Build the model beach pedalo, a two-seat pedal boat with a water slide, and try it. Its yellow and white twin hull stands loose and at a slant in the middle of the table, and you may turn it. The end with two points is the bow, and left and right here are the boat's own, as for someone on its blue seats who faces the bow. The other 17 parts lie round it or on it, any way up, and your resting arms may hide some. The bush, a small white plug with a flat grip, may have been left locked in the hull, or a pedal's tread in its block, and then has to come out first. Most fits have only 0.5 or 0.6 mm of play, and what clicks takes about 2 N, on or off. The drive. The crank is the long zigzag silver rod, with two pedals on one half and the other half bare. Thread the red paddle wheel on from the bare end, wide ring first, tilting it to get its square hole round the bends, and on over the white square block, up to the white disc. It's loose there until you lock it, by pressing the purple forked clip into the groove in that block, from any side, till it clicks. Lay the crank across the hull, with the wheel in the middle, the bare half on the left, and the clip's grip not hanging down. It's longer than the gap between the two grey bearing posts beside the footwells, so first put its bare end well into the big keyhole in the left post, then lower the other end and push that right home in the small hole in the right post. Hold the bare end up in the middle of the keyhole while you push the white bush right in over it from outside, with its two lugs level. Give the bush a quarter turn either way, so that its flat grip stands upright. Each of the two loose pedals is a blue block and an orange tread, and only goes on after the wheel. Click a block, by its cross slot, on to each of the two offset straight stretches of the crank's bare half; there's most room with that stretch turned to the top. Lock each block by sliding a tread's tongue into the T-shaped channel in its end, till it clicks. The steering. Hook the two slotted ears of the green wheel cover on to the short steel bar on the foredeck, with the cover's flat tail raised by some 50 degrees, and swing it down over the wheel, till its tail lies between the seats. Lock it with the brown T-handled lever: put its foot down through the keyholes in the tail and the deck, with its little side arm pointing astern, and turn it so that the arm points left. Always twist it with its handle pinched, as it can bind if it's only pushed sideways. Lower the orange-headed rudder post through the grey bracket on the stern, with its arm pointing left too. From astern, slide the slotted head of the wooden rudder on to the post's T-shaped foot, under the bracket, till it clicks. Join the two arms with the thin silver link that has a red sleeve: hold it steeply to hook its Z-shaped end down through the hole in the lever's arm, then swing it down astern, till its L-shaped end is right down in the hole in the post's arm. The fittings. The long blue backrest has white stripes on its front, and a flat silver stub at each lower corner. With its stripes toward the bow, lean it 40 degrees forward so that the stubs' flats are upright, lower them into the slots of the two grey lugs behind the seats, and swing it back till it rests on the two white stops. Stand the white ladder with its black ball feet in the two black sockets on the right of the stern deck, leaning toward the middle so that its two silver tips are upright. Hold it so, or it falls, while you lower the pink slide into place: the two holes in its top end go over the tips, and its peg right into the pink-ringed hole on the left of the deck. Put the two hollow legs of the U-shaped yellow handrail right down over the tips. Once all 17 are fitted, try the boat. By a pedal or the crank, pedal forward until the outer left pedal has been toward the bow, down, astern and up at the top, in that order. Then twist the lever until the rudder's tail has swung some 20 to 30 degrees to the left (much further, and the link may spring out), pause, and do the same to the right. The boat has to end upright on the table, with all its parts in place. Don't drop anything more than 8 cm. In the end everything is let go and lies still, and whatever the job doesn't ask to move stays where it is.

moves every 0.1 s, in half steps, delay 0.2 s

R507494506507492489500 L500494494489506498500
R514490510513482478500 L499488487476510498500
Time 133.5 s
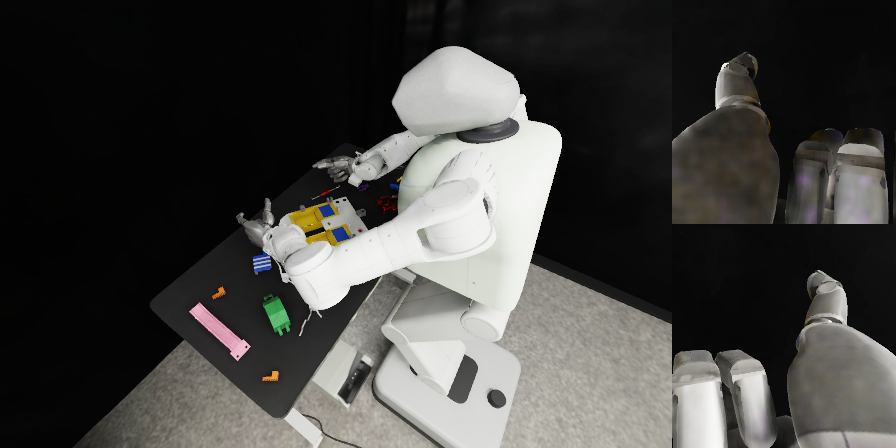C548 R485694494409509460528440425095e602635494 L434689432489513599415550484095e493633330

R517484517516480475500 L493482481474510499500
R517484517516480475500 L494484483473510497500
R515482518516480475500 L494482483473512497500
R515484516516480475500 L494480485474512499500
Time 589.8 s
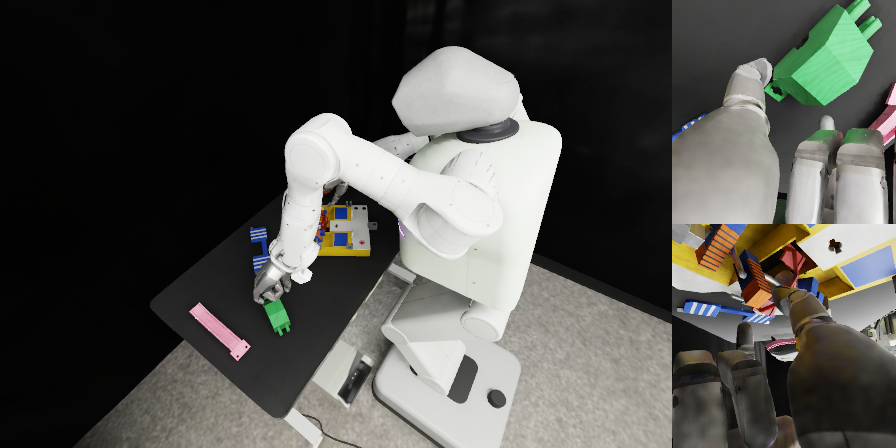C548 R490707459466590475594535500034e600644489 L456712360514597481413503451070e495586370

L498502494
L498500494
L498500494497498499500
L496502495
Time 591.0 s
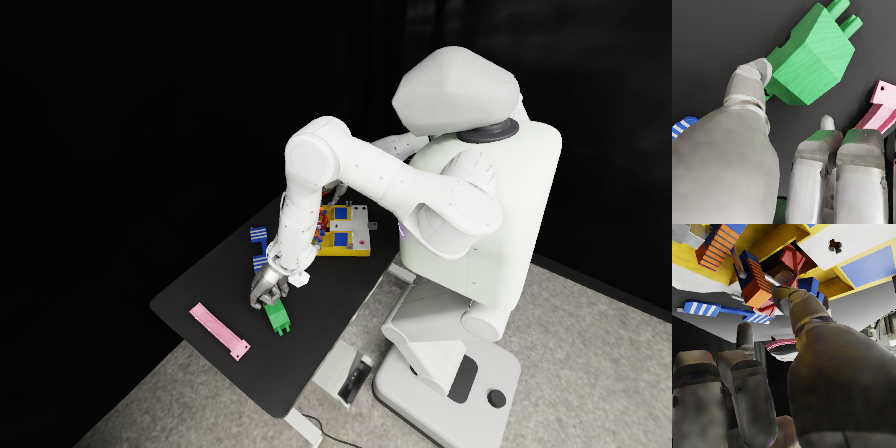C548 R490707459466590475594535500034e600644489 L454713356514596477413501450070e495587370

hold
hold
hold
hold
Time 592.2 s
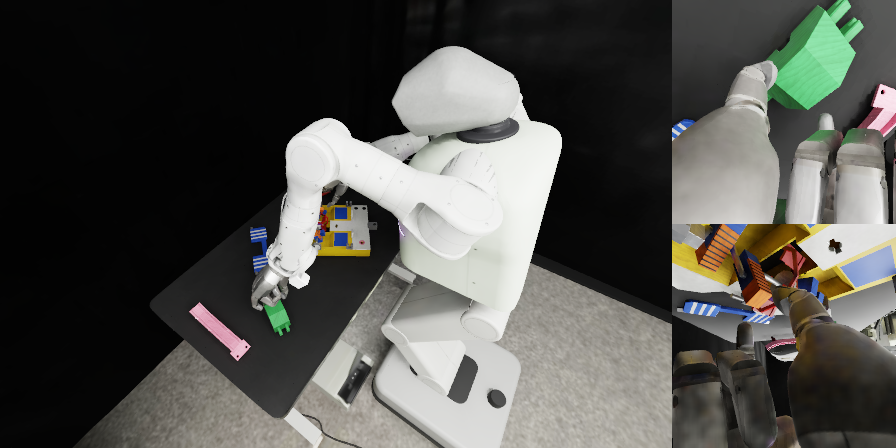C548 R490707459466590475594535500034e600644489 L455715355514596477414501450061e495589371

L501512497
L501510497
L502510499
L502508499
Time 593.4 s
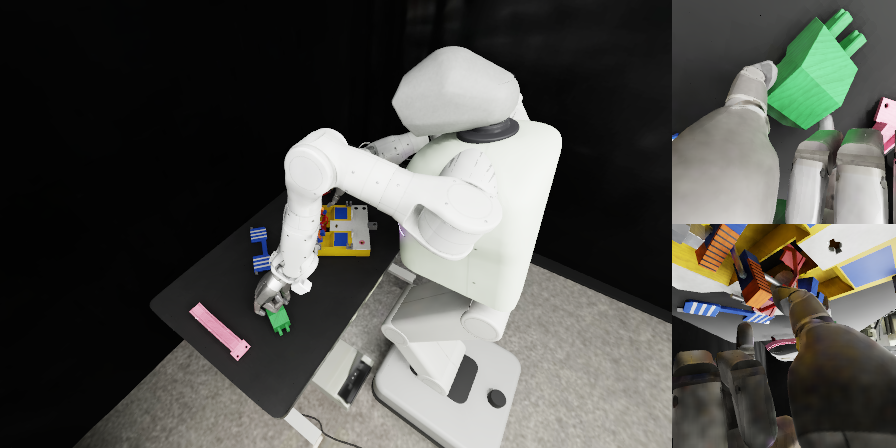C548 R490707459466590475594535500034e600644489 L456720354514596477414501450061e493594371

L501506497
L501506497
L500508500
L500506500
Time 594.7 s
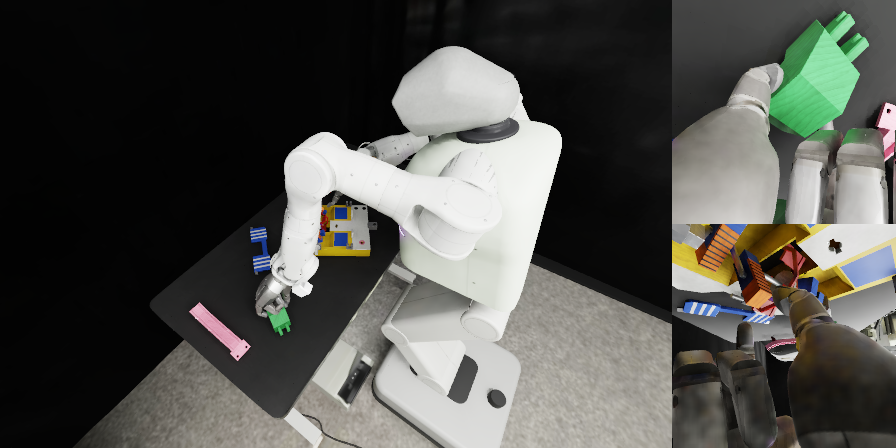C548 R490707459466590475594535500034e600644489 L456722354514596477413501450051e493596371

L500496500
L500492500
L500486500
L500482500
L498476501
L498472501
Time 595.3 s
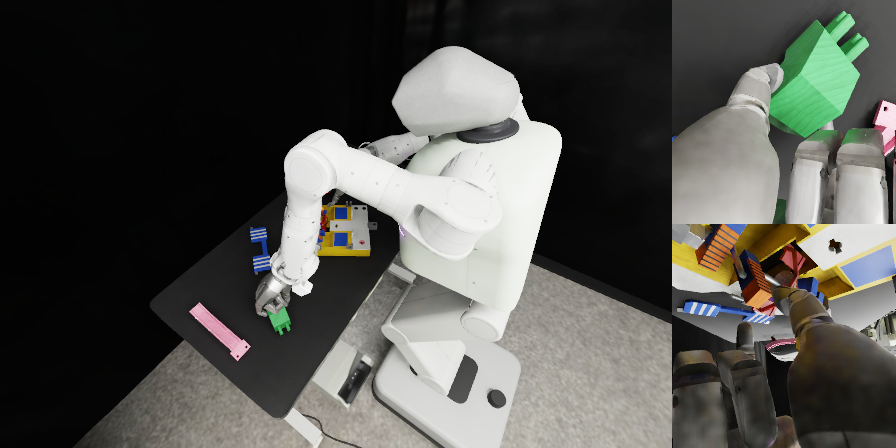C548 R490707459466590475594535500034e600644489 L456720354514596478414501450051e493594371

L498482501
L500494500
hold
hold
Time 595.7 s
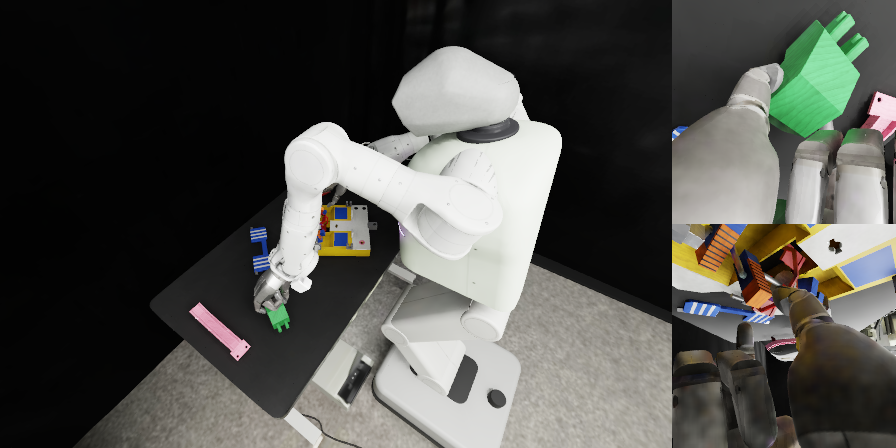C548 R490707459466590475594535500034e600644489 L456716354514596478414501450051e494590371

hold
L489500504498516501490
L478500509500530500490
L474498510500536500490
L473498508500536500490
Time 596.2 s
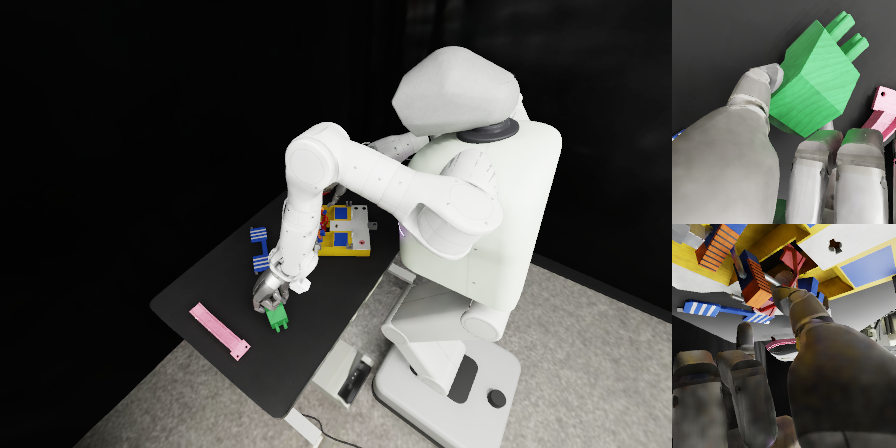C548 R490707459466590475594535500034e600644489 L454716355511596476408501460051e494591371

L475498507500536500490e493502488
L475498507500534500490e492502484
L473498508500534500490
L475500507500536500490
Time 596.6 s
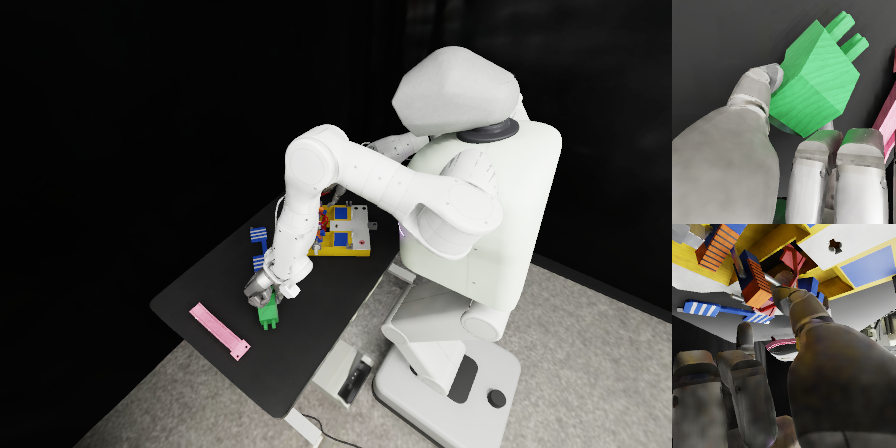C548 R490707459466590475594535500034e600644489 L448716356505596474401501486051e494592371

L475500507500536500490
L475500507500534500490
L475498507500534500490e492506484
L475498507500536500490e490506480
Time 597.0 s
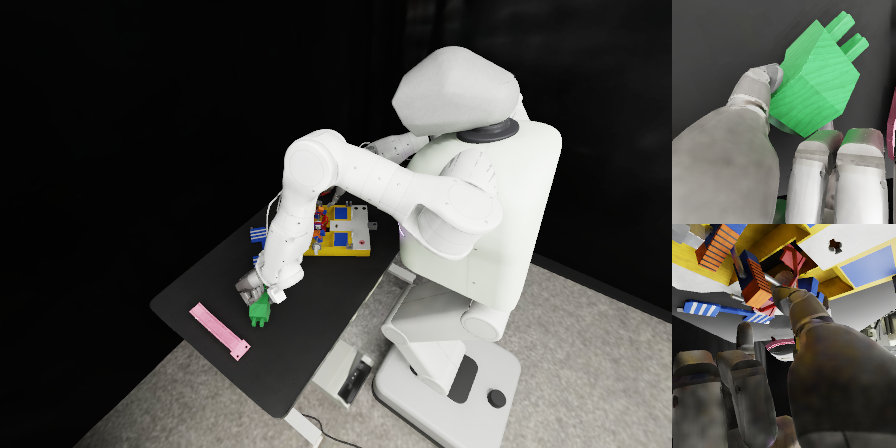C548 R490707459466590475594535500034e600644489 L443716358498596473400501510051e493593370

L472498506500536500490
L474500505500536500490
L475500507500534500490
L477500507500530500490
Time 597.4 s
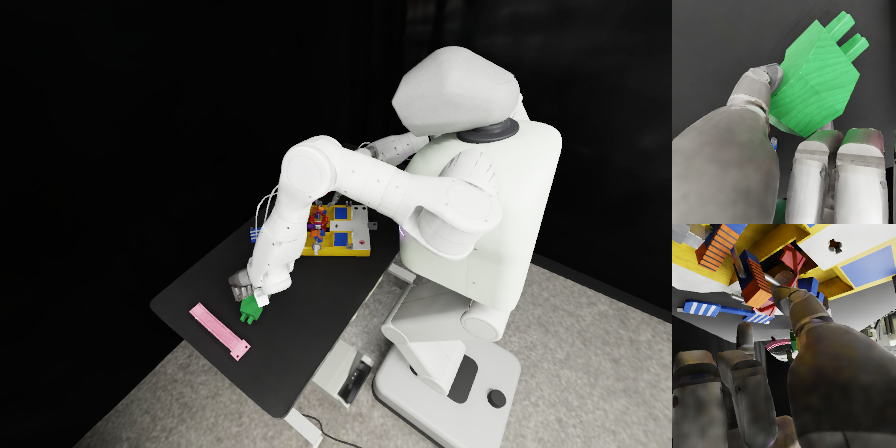C548 R490707459466590475594535500034e600644489 L437715360490596475408501540051e492595368

L484500504500520500490
L488500502500518500490
L484500504500522500490e492506479
L482500505500522500490e491508478
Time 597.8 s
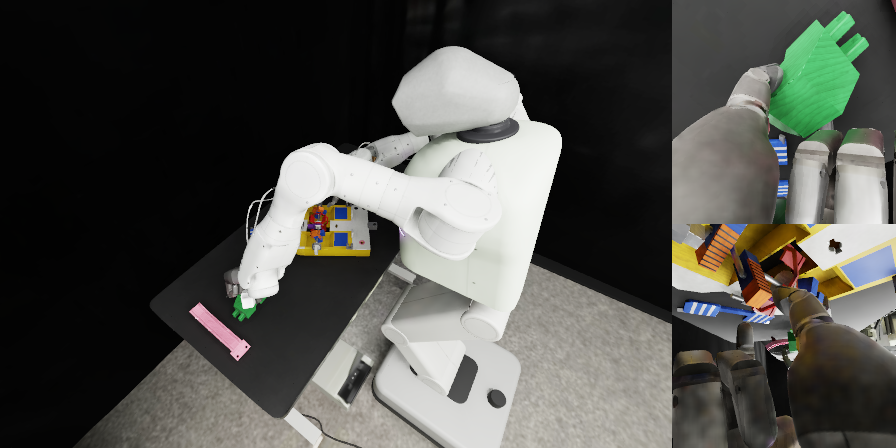C548 R490707459466590475594535500034e600644489 L434715361487596477416501554051e491598366

L490500502500512500490
L492500501500512500490
L488500502500516500490
L488500502500516500490
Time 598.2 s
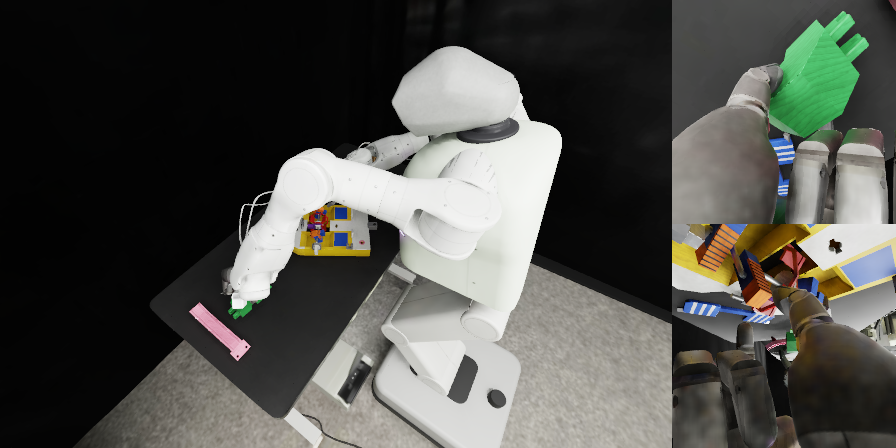C548 R490707459466590475594535500034e600644489 L431715362484596479425501566051e490600363

L491500504500516500490
L493500503500512500490
L494504500500506500490e495502482
L496506500500504500490e495504481
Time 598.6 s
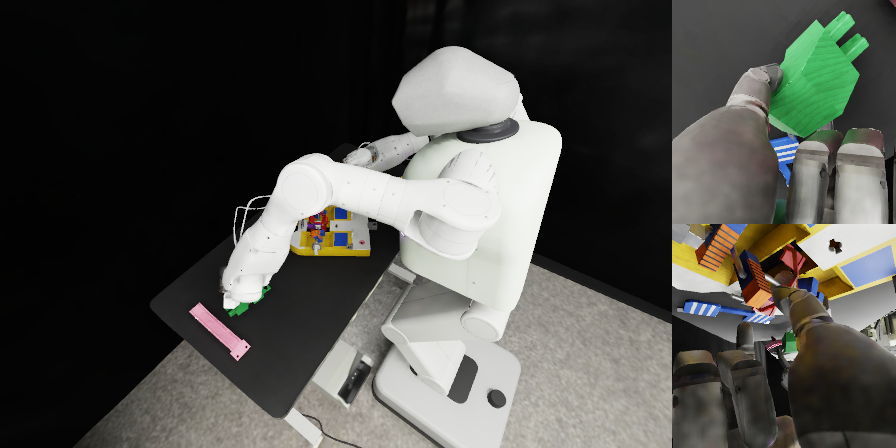C548 R490707459466590475594535500034e600644489 L428715363481596481432501574051e489601362

L497506499500502500490
L498506501500504500490
L497506499
L497506499500504500490
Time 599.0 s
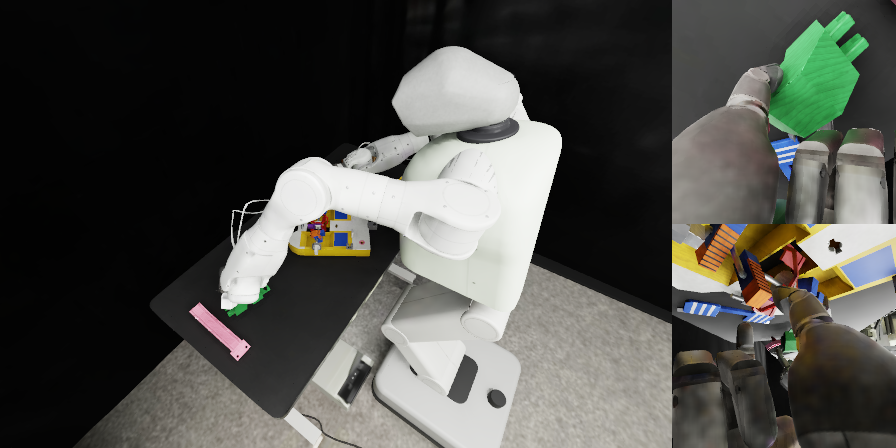C548 R490707459466590475594535500034e600644489 L428716363481596482435502576051e488602359

L498508501
L496508501500504500490
L498506501e495504482
L498506501500504500490e495502481
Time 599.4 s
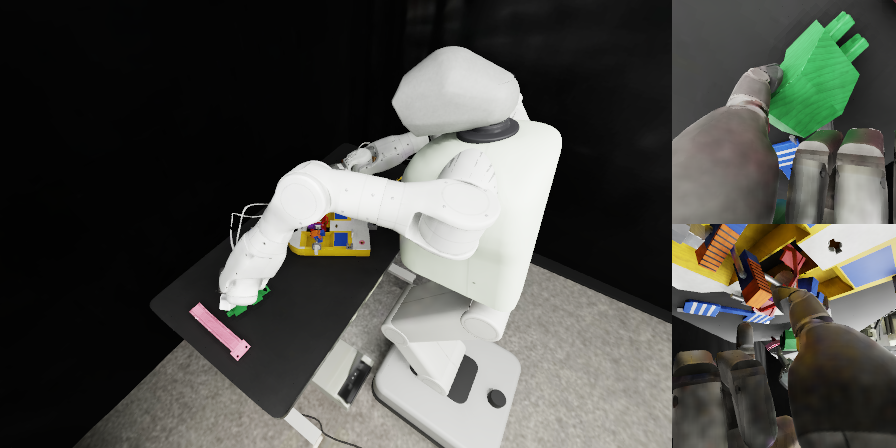C548 R490707459466590475594535500034e600644489 L427717363480596482436502577051e488604359

L496504500
L497506499500504500490
L498506501
L498504501
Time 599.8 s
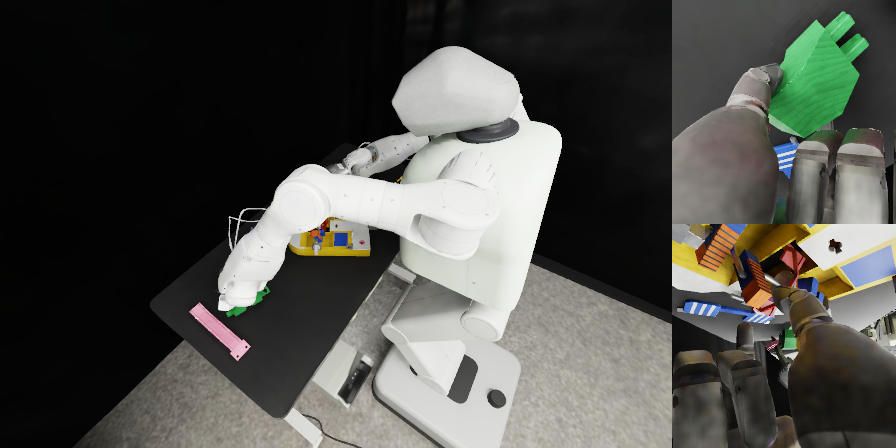C548 R490707459466590475594535500034e600644489 L427719363480596483439501579051e488605356

hold
hold
hold
hold
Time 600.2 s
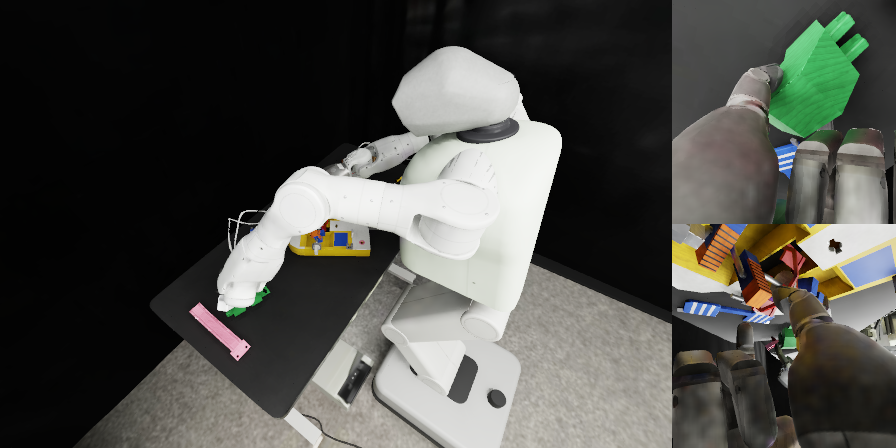C548 R490707459466590475594535500034e600644489 L426719363480596483440501580051e488606356

L500504500
L500506500
L500506500
L499506498
L499506498
L500506500503500501490
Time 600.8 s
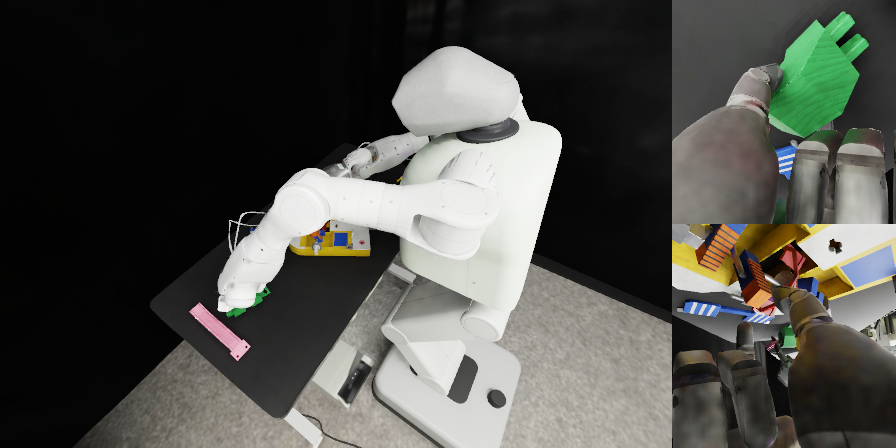C548 R490707459466590475594535500034e600644489 L426720363480596483439501580051e487607356

L500506500e496502484
L500506500e496502484
L499504498
L500504500
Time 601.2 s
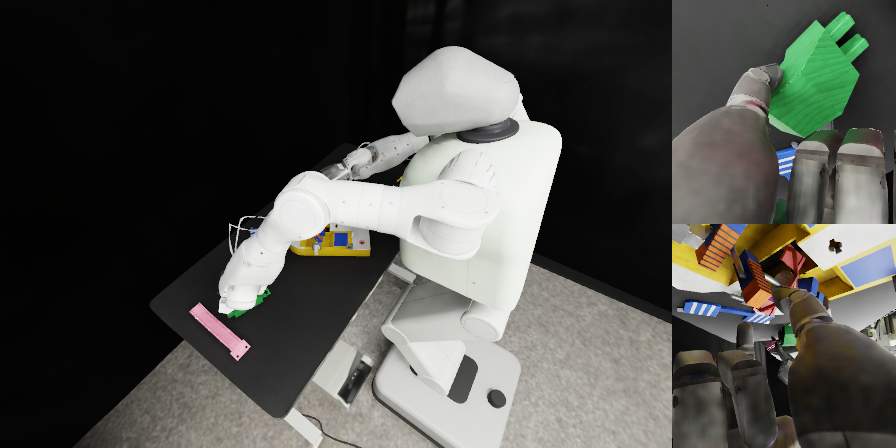C548 R490707459466590475594535500034e600644489 L426722363479596484439500580051e487608354

hold
hold
hold
hold
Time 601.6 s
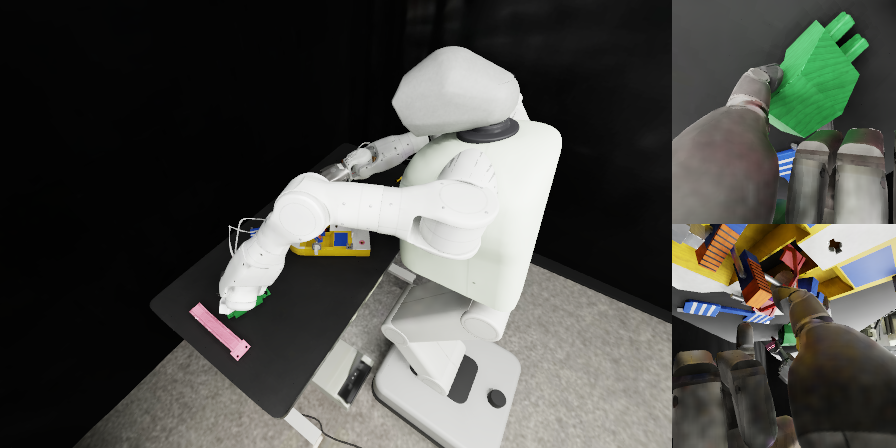C548 R490707459466590475594535500034e600644489 L426722363479596484439500580051e487609354

L500500500500500500514
L500500500500500500511
L500500500500500500505
hold
hold
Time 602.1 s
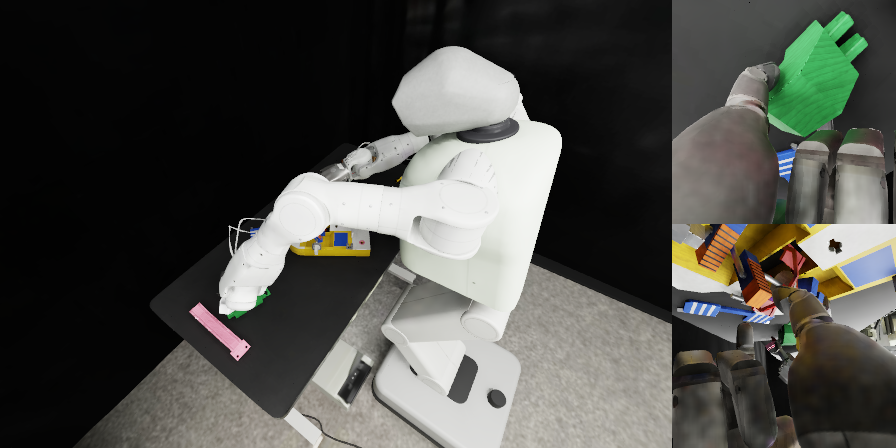C548 R490707459466590475594535500034e600644489 L426722363479596484439500580055e487608354

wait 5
L500488504
L501478508503498501500
L502472510504498500500
L502472512506498500500
L501472513
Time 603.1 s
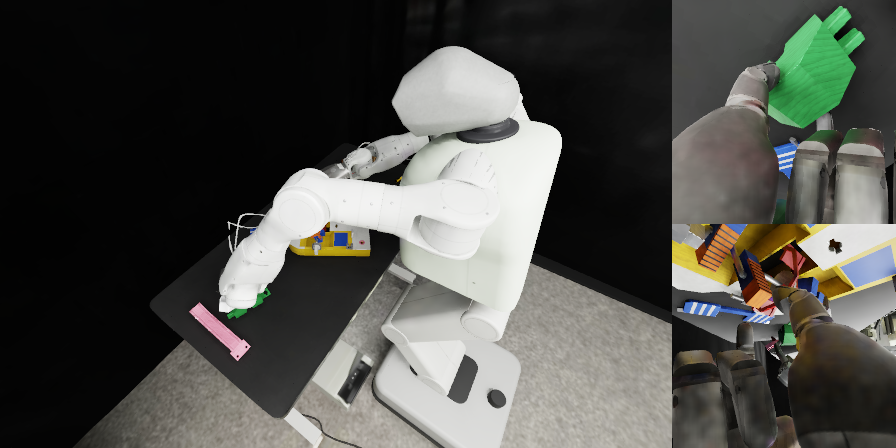C548 R490707459466590475594535500034e600644489 L427719364479597485438499579055e487605354

L500474511504496500500
L500476511e499474485
L500484517508494499500e496484478
L496488523513490499500
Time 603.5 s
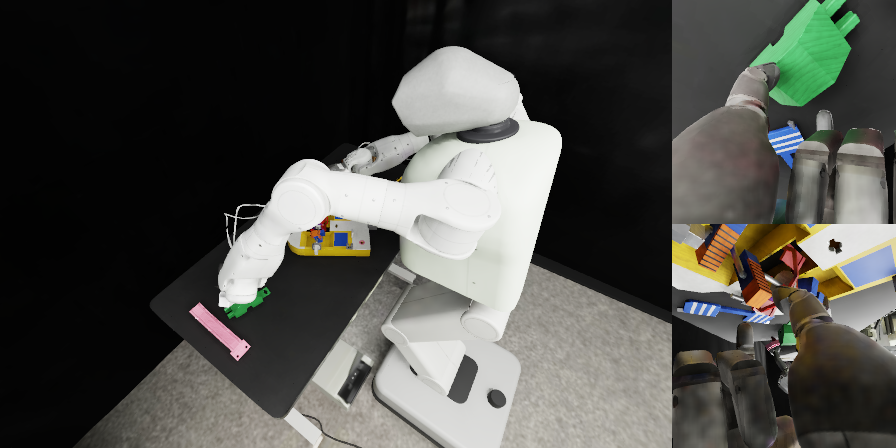C548 R490707459466590475594535500034e600644489 L427713367480597487437497578055e487600353

L497492525515490499500
L495490526515492501500
L495492521513492499500
L496492523513492499516
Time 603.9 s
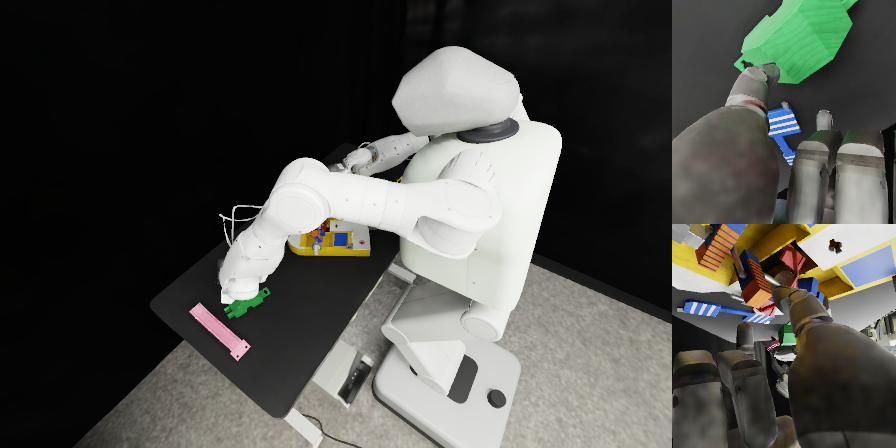C548 R490707459466590475594535500034e600644489 L426711371481598495433491573055e487598351

L495492526513490499516
L495490526515490499508
L497492525515490499500e497502475
L496494519511492500500e498502477
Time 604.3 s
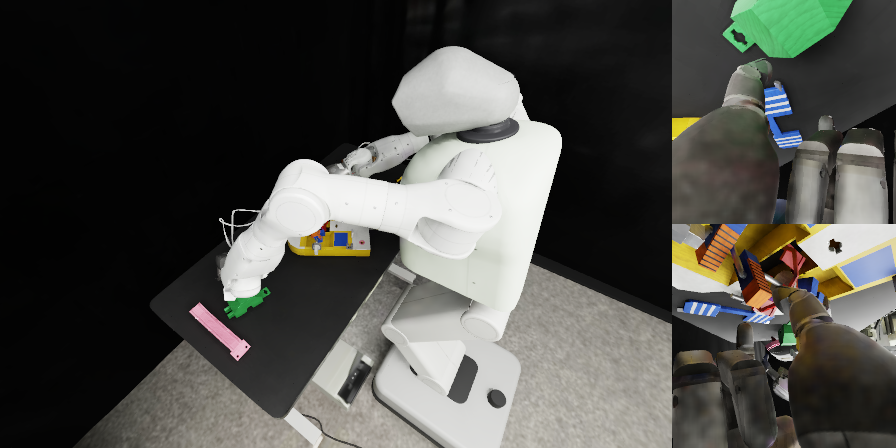C548 R490707459466590475594535500034e600644489 L425709377481598504427483566069e486599348

L496494517510490498500
L496492523514490497500
L494490524515488499500
L494490524515488499500
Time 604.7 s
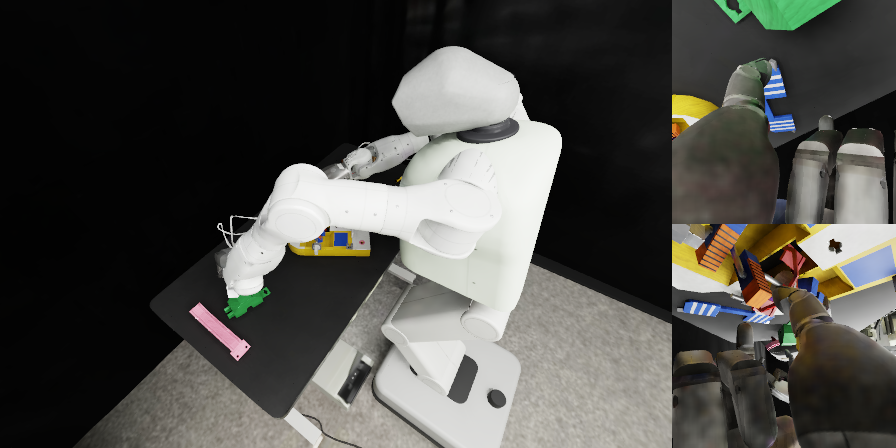C548 R490707459466590475594535500034e600644489 L424708382482598512423478559069e486599345

L497494516510494498500
L497492514510492498500
L495488521514488497500
L495488526516488496500e499508479
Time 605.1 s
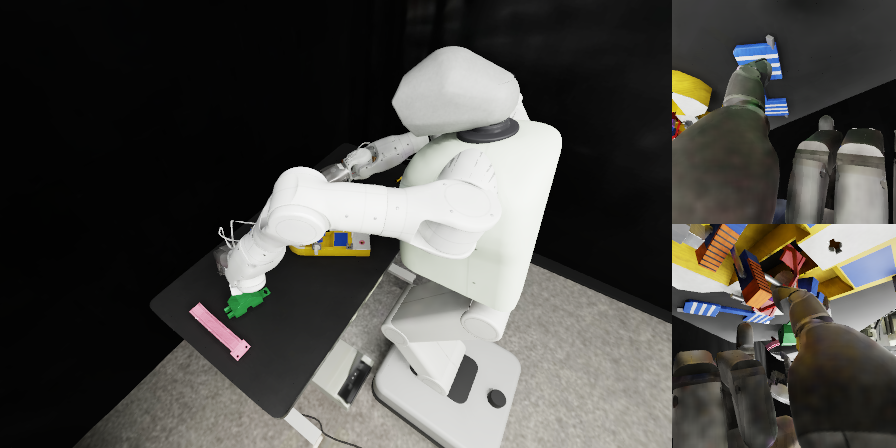C548 R490707459466590475594535500034e600644489 L423706386482596519418474552070e486600343

L493490522514488497500e499510479
L492490518516486496500
L493488522516486496500
L493488522516486496500
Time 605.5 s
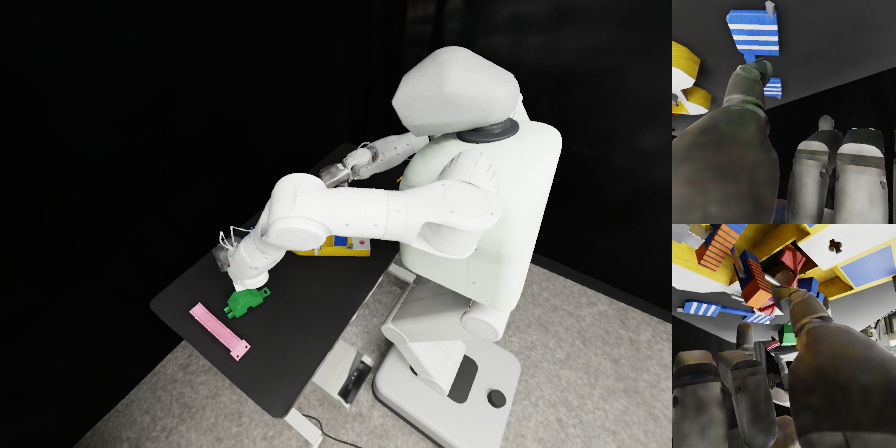C548 R490707459466590475594535500034e600644489 L422704390482595527414471542070e486601341

L494490519514488497500
L494488517513488495500
L493484520517486494500
L493486520519484493500
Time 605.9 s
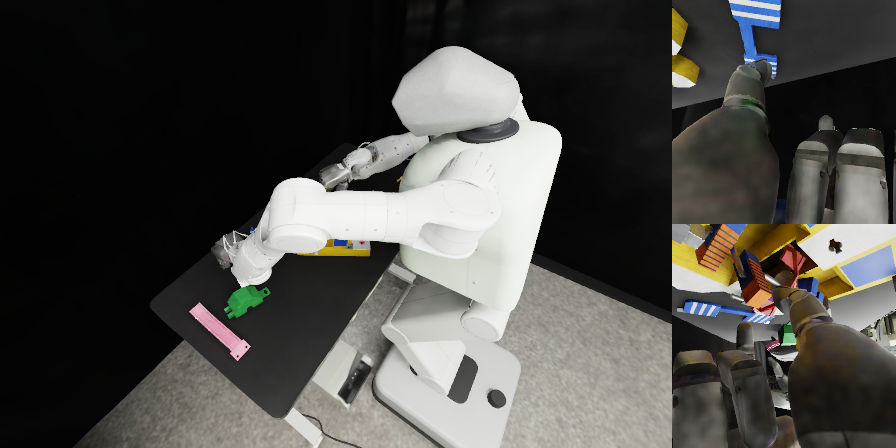C548 R490707459466590475594535500034e600644489 L421701395482591536409470529070e486602339

L494492513511490496500
L494490513511490496500
L491484516517484494500
L492484518519484493500
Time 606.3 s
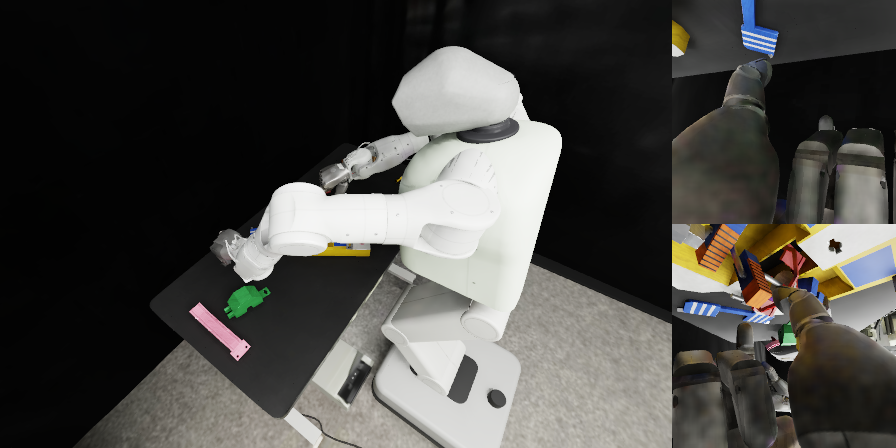C548 R490707459466590475594535500034e600644489 L419698399481588544406471517070e486604337

L490482519520484490500e501514480
L489482517520482490500e501514480
L489486511516484492500
L492484514518484491500
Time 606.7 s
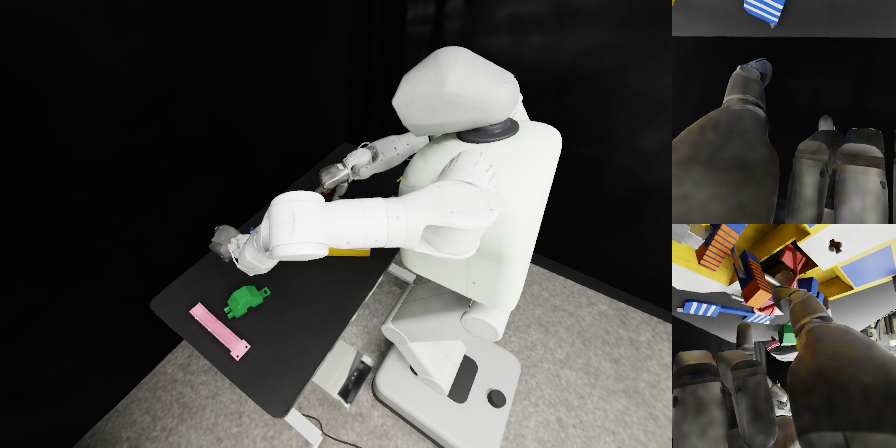C548 R490707459466590475594535500034e600644489 L417694403481582554403477501070e486605335

L490480514521482488500
L491484510517486489500
L491486510519486488500
L490482512523484487500
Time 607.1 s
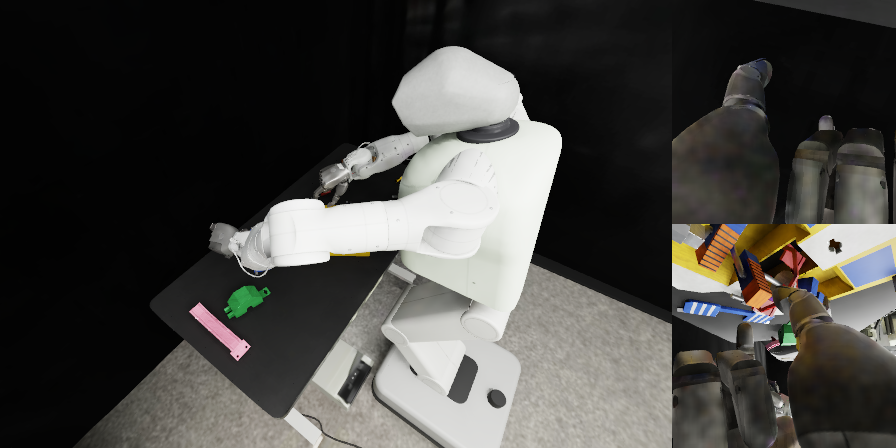C548 R490707459466590475594535500034e600644489 L415691406480575563402485487070e486607333

L492486507515488490500
L492486507517488489500
L489480511524484484500
L494488507517488489500
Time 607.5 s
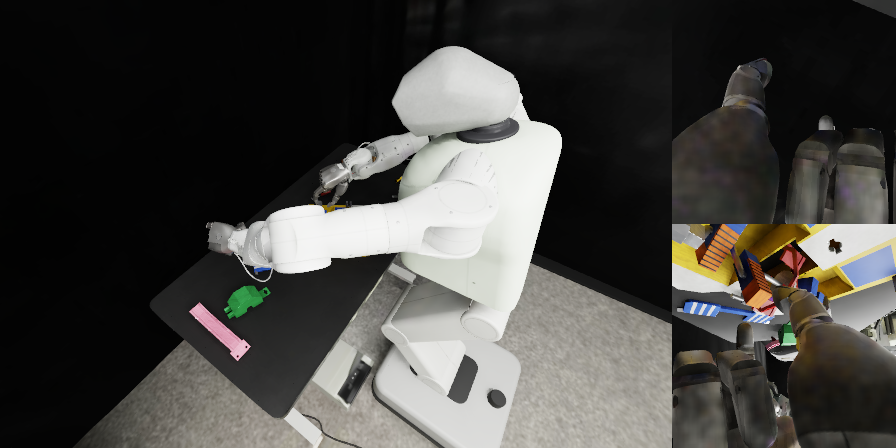C548 R490707459466590475594535500034e600644489 L413687408479567571403496475070e486609331

L493486505517488489500
L490480508524486484500
L494488507517492489500
L493488505517490487500
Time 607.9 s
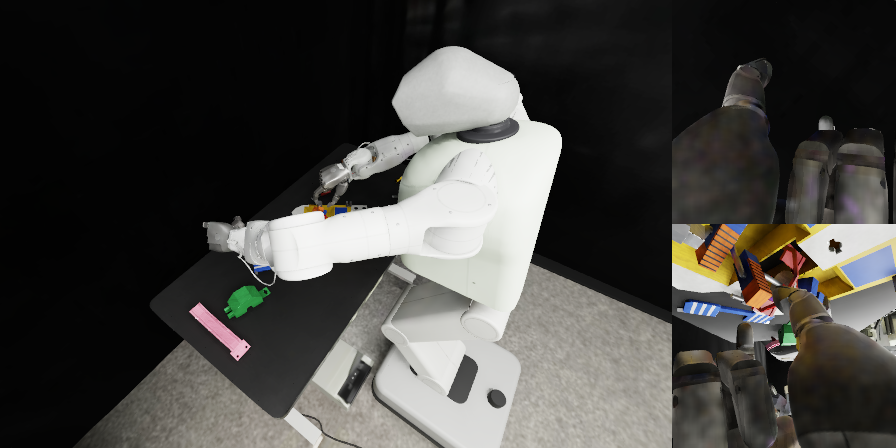C548 R490707459466590475594535500034e600644489 L411684410478559578406509467070e487610330

L489480506525486482500
L489476506532486482500
L491478505532486482500
L491478504531488480500
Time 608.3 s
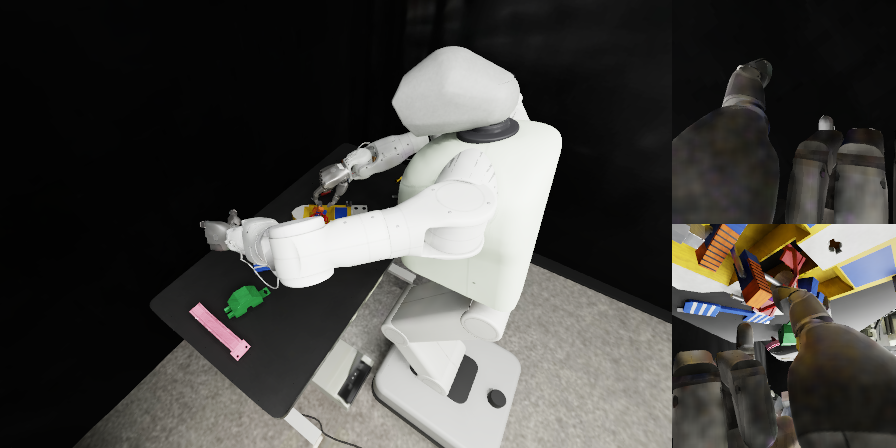C548 R490707459466590475594535500034e600644489 L409680411477548585411525462070e487612328

L491478504532488482500
L490478502532488484500
L493478503532490482500
L492478501532490482500
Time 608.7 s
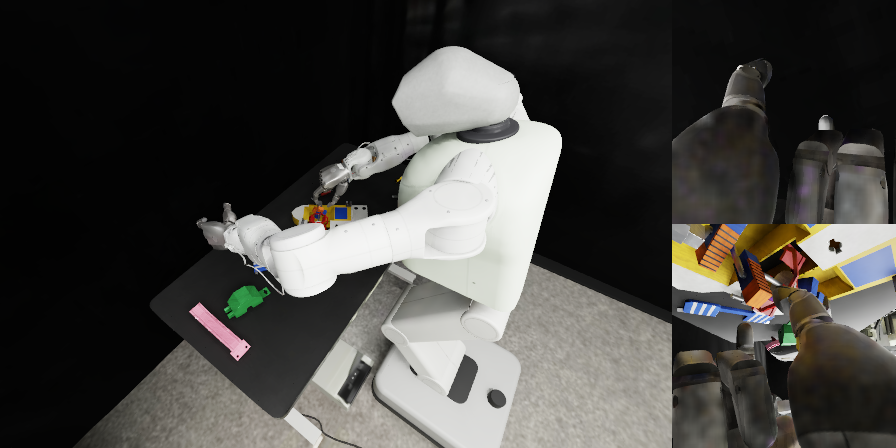C548 R490707459466590475594535500034e600644489 L407674413474527593421549463070e488615326

L492478501534490483500
L493480498535492485500
L495480498533492485500
L494482496532490484500
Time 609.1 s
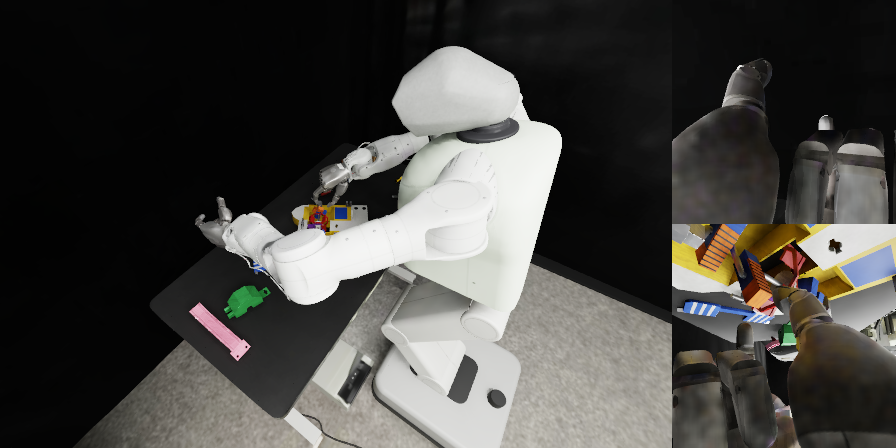C548 R490707459466590475594535500034e600644489 L405669413470507595431567473070e489618324

L494482496534492483500
L497490497520496490500
hold
hold
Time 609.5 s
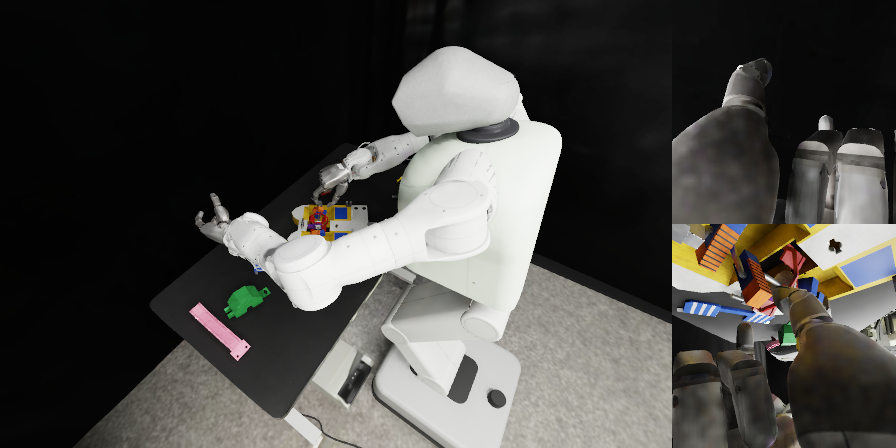C548 R490707459466590475594535500034e600644489 L404665412465491593440578485070e490621323

hold
L497494497515496494500
L493488494529492487500
L495490493535492485500
L497490493535492485500
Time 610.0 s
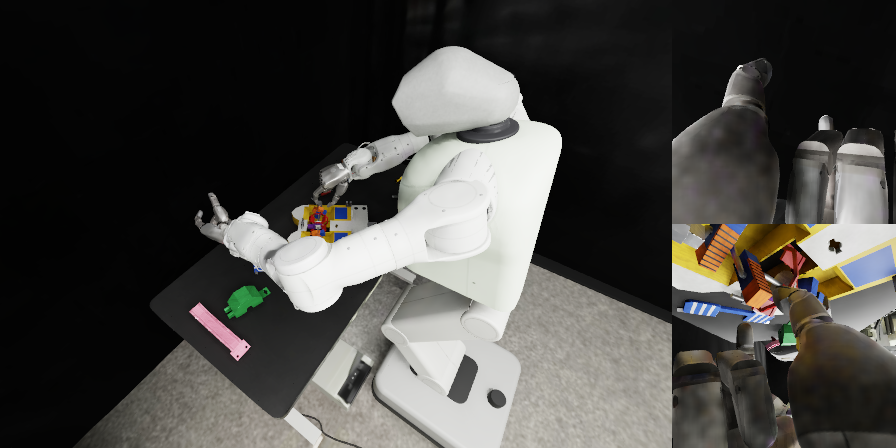C548 R490707459466590475594535500034e600644489 L404664412462485591442581490070e490622323

L496494491533490485500
L496494491533490485500
L498498490534492483500
L500502489534492483500
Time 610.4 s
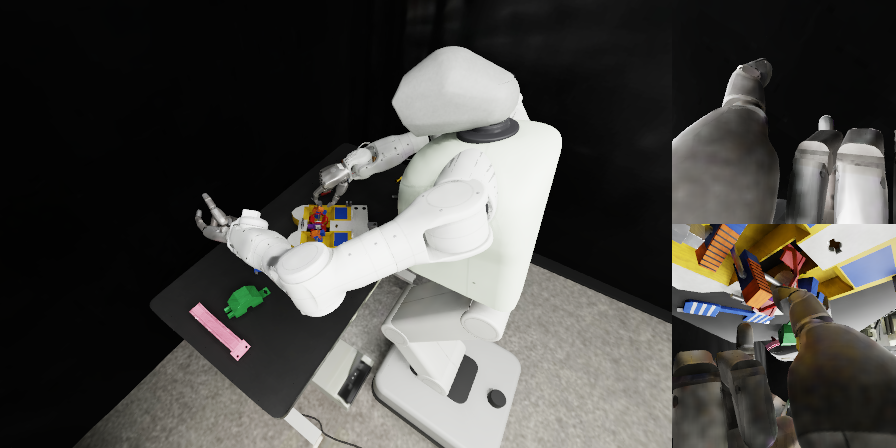C548 R490707459466590475594535500034e600644489 L402662410452465580453588511070e492626322

L502506489535492485500
L502506489535490485500
L501510487532490484500
L504514488532492484500
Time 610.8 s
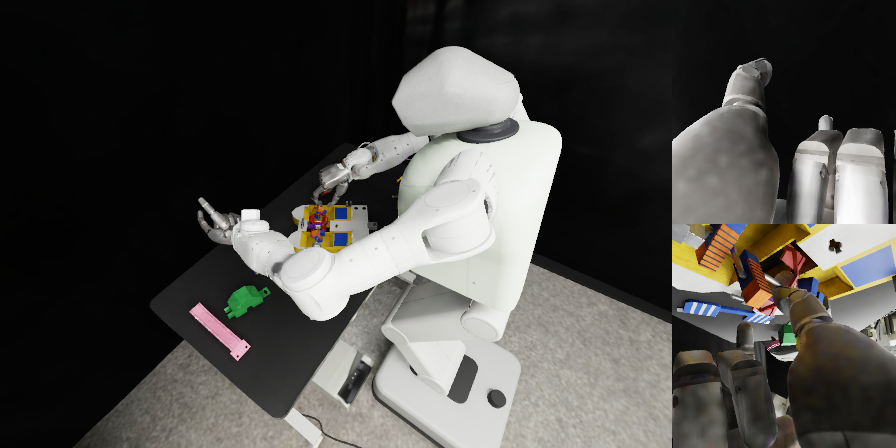C548 R490707459466590475594535500034e600644489 L402662407443453568462588529070e493629322

L506516487532492482500
L507518489533490481500
L508522488534490483500
L510524486532490482500
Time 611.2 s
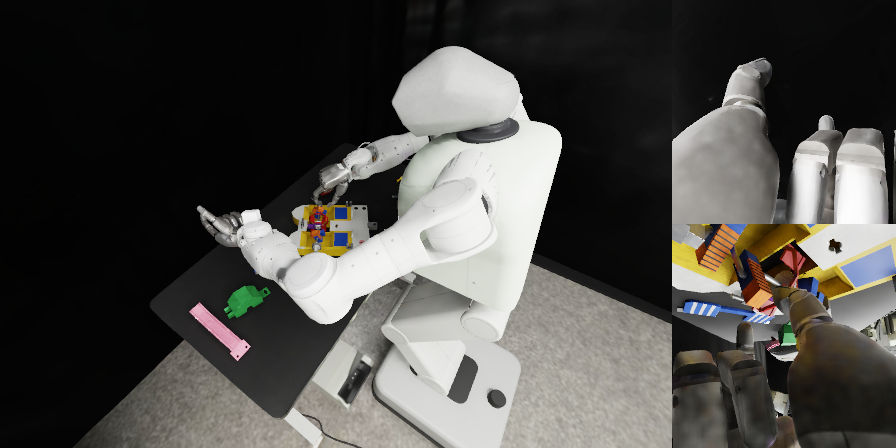C548 R490707459466590475594535500034e600644489 L403665404431446548471582550070e495634322

L505516492517496489500
L506514493516496492500e511520500
L509520490523492487500
L510522492521494488500
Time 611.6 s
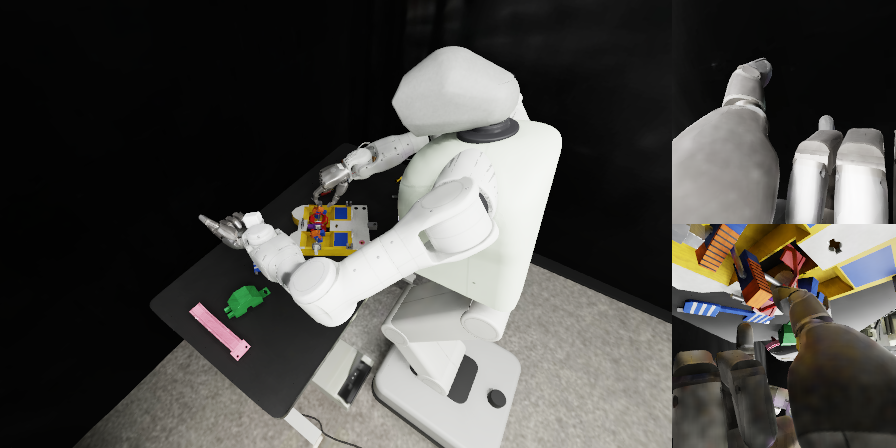C548 R490707459466590475594535500034e600644489 L404668401424446535475574562070e497638322

L508518493519494488500
L509522490521492488500
L510522492521494488500
L512522491519494488500
